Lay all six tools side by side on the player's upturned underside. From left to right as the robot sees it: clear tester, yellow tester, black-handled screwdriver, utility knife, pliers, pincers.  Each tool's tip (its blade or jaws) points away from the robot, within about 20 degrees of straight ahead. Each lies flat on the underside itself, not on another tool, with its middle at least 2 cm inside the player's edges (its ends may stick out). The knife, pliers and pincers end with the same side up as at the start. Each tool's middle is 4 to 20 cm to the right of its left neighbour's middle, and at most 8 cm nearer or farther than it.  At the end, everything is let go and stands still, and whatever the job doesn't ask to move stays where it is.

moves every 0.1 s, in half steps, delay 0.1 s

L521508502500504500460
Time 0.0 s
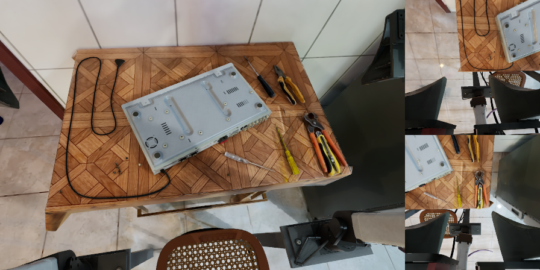C563 R596572325494586550599499513087 L419574302492588546599502515087

L542514503500510500460
L575524504500520500468
L597522503504526501489
L621530502504538499494
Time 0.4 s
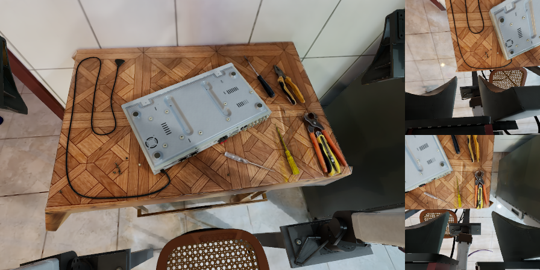C563 R596572325494586550599499513087 L428579303497590544600501505040

L635536501502546500500
L644544501498558500500
L644548503498566500500
L644550505498576500500
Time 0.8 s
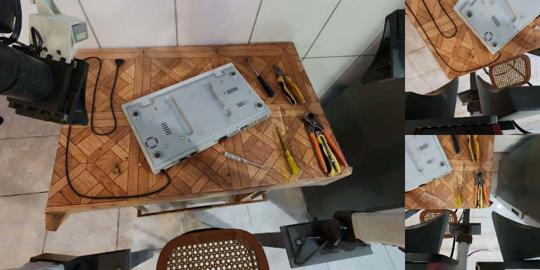C563 R596572325494586550599499513087 L452587304511590542597501474037

L645556507497584503500
L649564508493592504500
L651566506493598504500
L653566505495600503500
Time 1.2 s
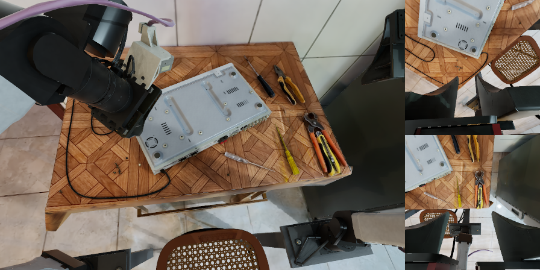C563 R596572325494586550599499513087 L476597305524592530576501435037

L656558509498602500500
L659550514502600498500
L659546516505600493500
L657552516505594493500
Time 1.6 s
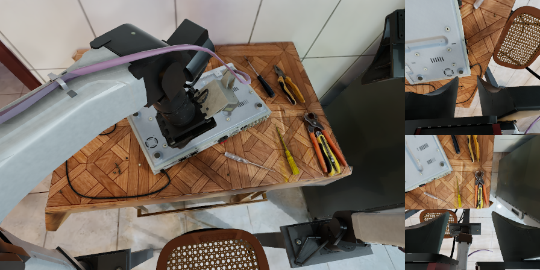C563 R596572325494586550599499513087 L500611305530595509535498406037

L657558514505590493500
L644564513503578493500
L633568509503568493500
L602560508503552493500
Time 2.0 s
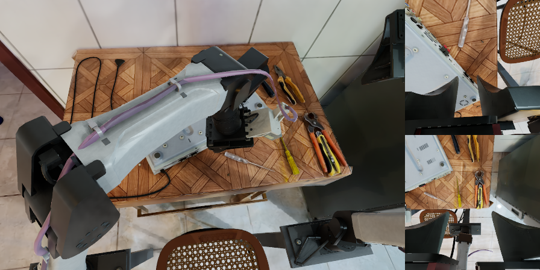C563 R596572325494586550599499513087 L524624307530595494492497400037

L577550505503540493500
L550534503502528491500
L538524504502520491500
L529510504502514491500
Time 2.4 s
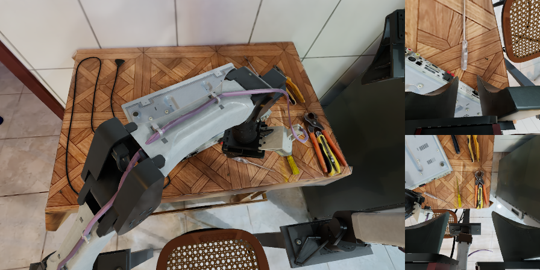C563 R596572325494586550599499513087 L533635308528596489473497404037

L523504501500510492500
L522498499500508492500
L522494499500506492500
L522496499500506492500
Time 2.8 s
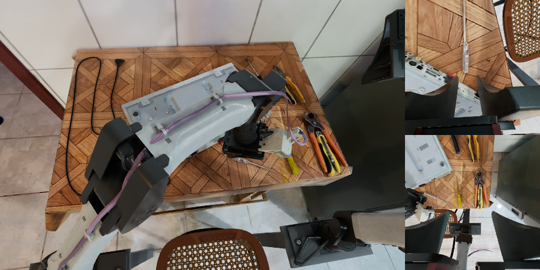C563 R596572325494586550599499513087 L534636308527596489472497404037

L522494499500504492500
L518496500500504492500
L512496499499502494500
L506498501
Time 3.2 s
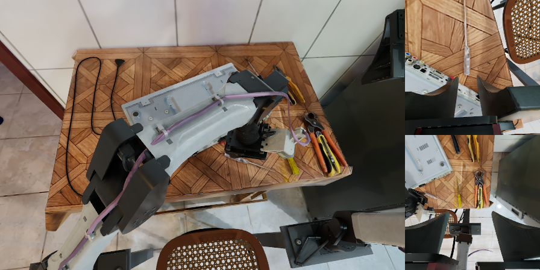C563 R596572325494586550599499513087 L536635308530595489470498405037

hold
hold
hold
L496502499
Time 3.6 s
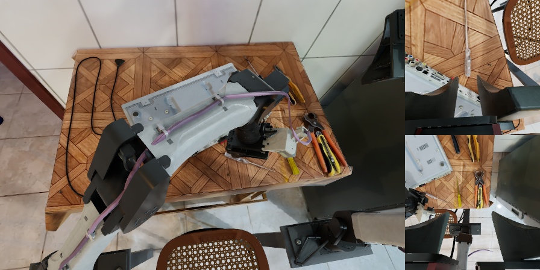C563 R596572325494586550599499513087 L537635308531594488469498405037

L496502499
L496502499
L496502499
L496502499
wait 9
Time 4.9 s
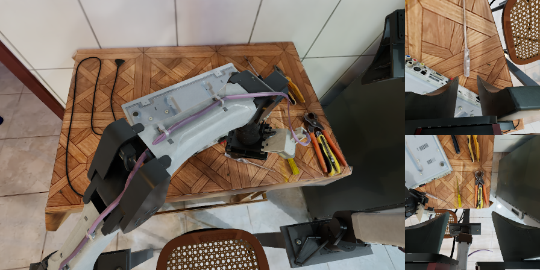C563 R596572325494586550599499513087 L536636307530594487469497405037

hold
L510508500502502500500
L518518500502506500500
L514534499
L512550499
L503562497
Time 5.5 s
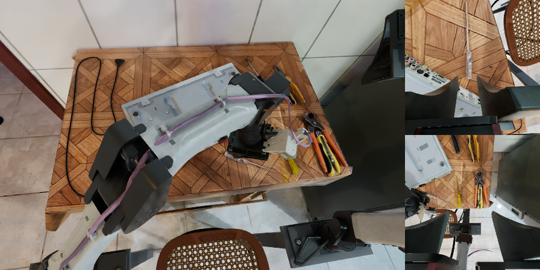C563 R596572325494586550599499513087 L538637308532594489468500405037

L499564494497502505500
L496558493497502505500
L497550495497502505500
L499542494497502505500
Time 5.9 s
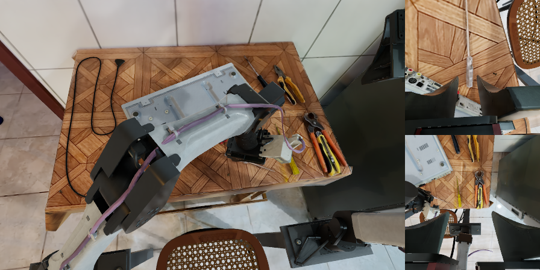C563 R596572325494586550599499513087 L538644308532594489468500405037

L499538496
L499530496
L499524496
L499520496
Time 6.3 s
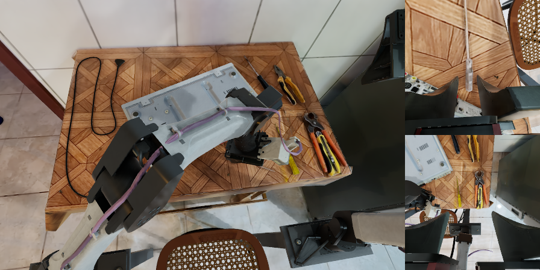C563 R596572325494586550599499513087 L538647308532594489468499405037

L499520496
L499520496
L499520496
L499520496
L499518496
L499518496498502502462
L499518496498502502462
L497518497499500504484
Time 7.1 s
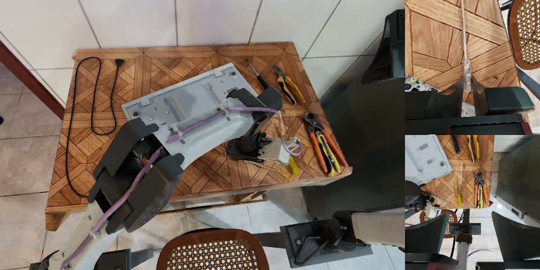C563 R596572325494586550599499513087 L539647308532594488468499405015

L495518497499500504486
L495518497497500505486
L495518497497500505486
L496496499
L496476499
L492436502498490502490
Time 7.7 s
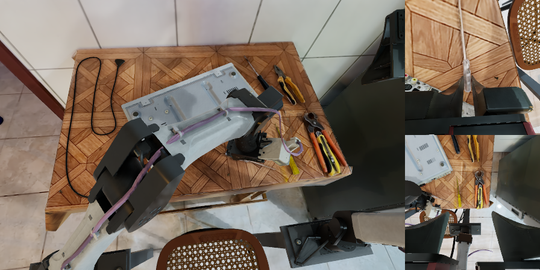C563 R596572325494586550599499513087 L539647307532594488467498406014

L493398506502480500490
L464374524509448494490
L431362538512416491490
L394378538511392494490
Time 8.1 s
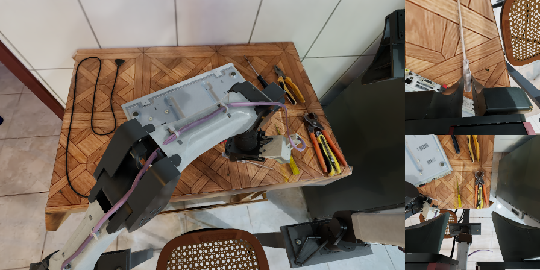C563 R596572325494586550599499513087 L533640305527595488482493402014

L377394546513376493490
L374424540509370494490
L375446530505368497490
L379452527505368497490
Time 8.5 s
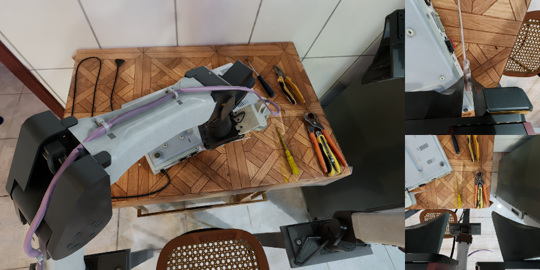C563 R596572325494586550599499513087 L513633311527596509540497408014

L380450531509366496490
L377446535511366495490
L371446537514366497490
L373454538516378497490
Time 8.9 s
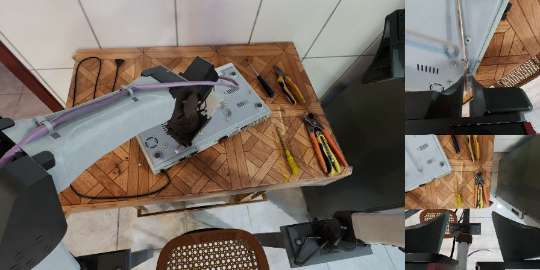C563 R596572325494586550599499513087 L496633313516597520582498443014

L379464537516388497490
L401476532518414496490
L422486526518434496490
L453490519516456498490
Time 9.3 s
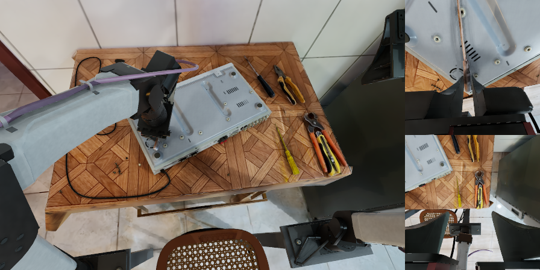C563 R596572325494586550599499513087 L478635317502597526599501490014

L472492514514470499490
L482490512512478499490
L484492510512484499490
L484496510510486500490
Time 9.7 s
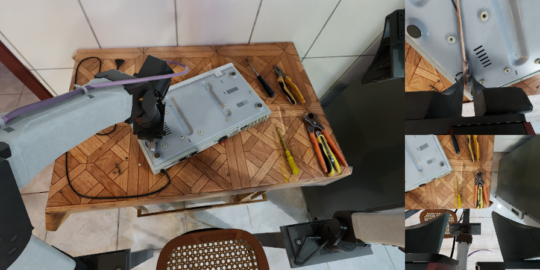C563 R596572325494586550599499513087 L476637318499596528600500501014

L483502508508486500490
L483502508504486501490
L483502506505488503490
L483502506503488503490
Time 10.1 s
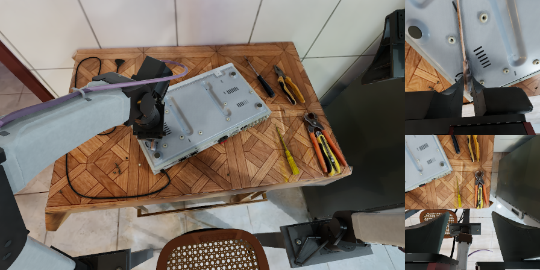C563 R596572325494586550599499513087 L476637318500595531600499501014

L483502506503488503490
L483502506503488503490
L483502506503488503490
L482502504503488503490
L483502506503488503490
L490502502503488503540
L500502500503488503540
L498500498503490503540
L489502496501490506535
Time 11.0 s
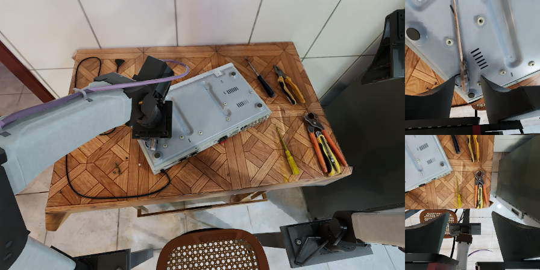C563 R596572325494586550599499513087 L478637319501595532600498502054

L485502497499490504529
L481502496499490506513
L479480497499490506500
L479458497499490506500
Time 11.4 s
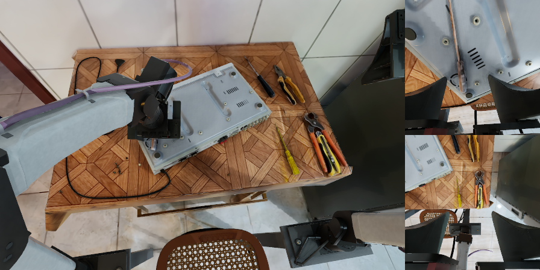C563 R596572325494586550599499513087 L478637319501595532600498502085

L484430502501490504500
L492400520508490500500
L477380526518490496500
L455374518521490495500
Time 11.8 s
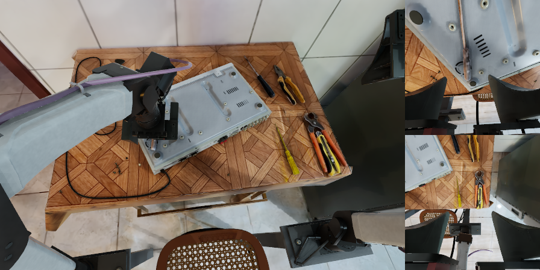C563 R596572325494586550599499513087 L476632315497597524600503503086

L414370501526488496500
L390358496532490495500
L371362483534492497500
L364382469531496499500
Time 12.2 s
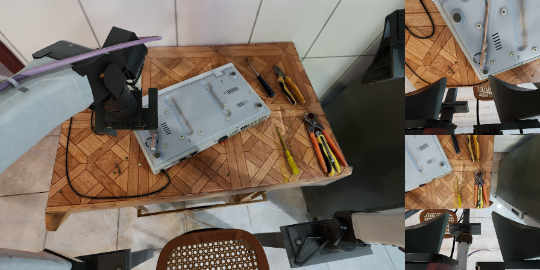C563 R596572325494586550599499513087 L463617314496595530600502510086

L361402457525498501500
L362412451521502502500
L373420452519504502500
L385424454519506504500
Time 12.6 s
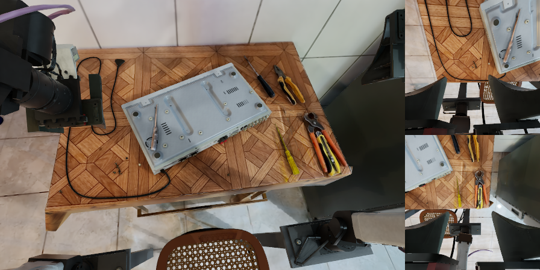C563 R596572325494586550599499513087 L439604309493592539599500517086

L412434462517508502500
L432436472519510502500
L453434484519510504500
L464434487519508504500
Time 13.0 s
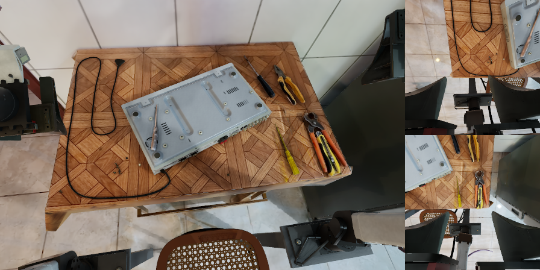C563 R596572325494586550599499513087 L423601303494592540599499517086

L480438492519506504500
L491446496519504504500
L497450497517502504500
L497450497517500504500
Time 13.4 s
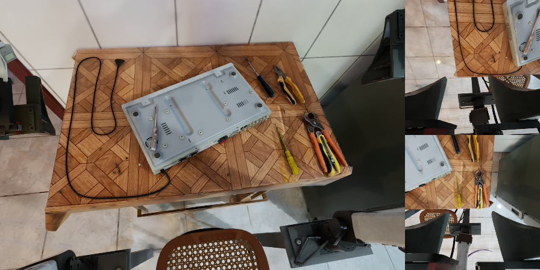C563 R596572325494586550599499513087 L420599302496591541599499513086

L497450497517498504500
L497450497517498504500
L497458497515498503500
L497476497509498502500
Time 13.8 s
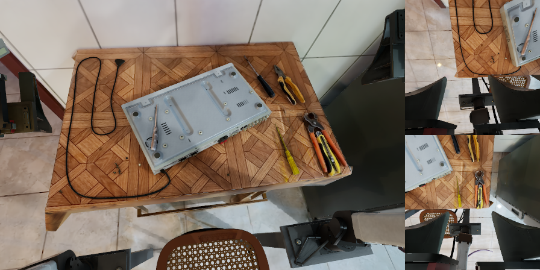C563 R596572325494586550599499513087 L420595302494589546599499514086

L500494498
hold
hold
hold
R492520493500500500460
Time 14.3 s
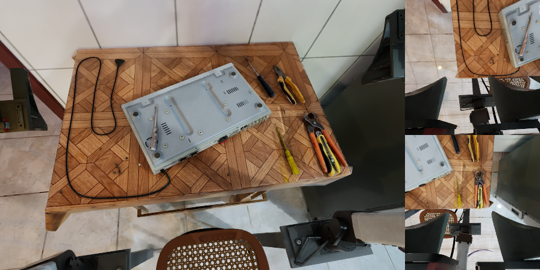C563 R596572325494586550599499513087 L420593301494587548599499514086

R487540487498500500460
R474568473496498499471
R463582463496498499492
R457606452494498499495
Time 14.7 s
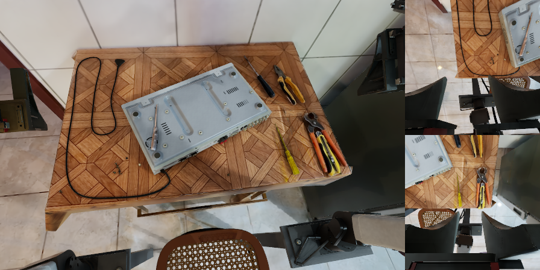C563 R593582322493588547599500515042 L420593301494587548599499514086

R456624450490500500500
R458638450485502499500
R459640454485502497500
R466636458487504499500
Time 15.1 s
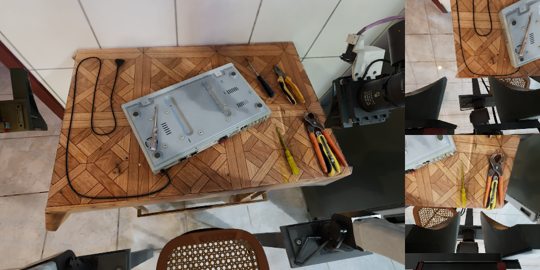C563 R586605315492591540598500519040 L420593301494587548599499514086

R471630463489504498500
R480604474494504499500
R485582481496504499500
R492556492
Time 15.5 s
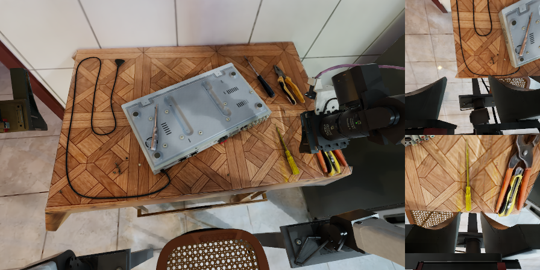C563 R581628309493594533598500519040 L420593301494587548599499514086

R495544495
R498526498
R498512498
R496504501
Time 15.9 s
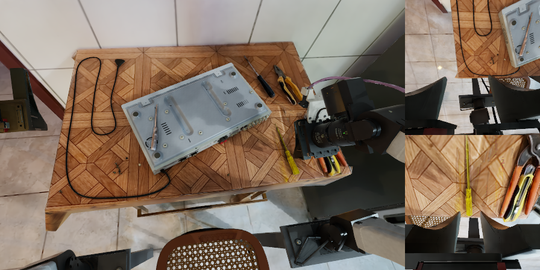C563 R581633308494594533598500518040 L420593301494587548599499514086

R497502503
R497502503
R497502503
R496504501
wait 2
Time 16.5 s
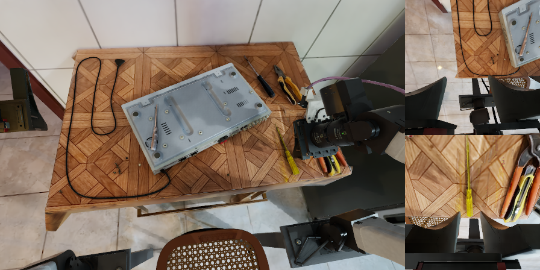C563 R580633308494594533598500518040 L420593301494587548599499514086

hold
hold
hold
R497520497
R495542495
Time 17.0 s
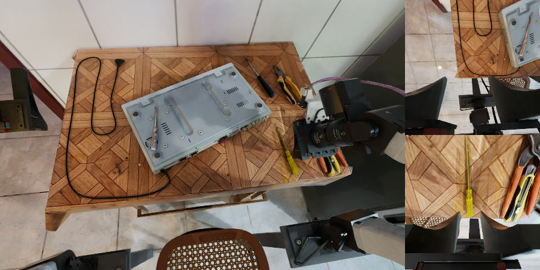C563 R580634308494594534598500518040 L420593301494587548599499514086

R496556491
R500556490
R501544494
R501534496
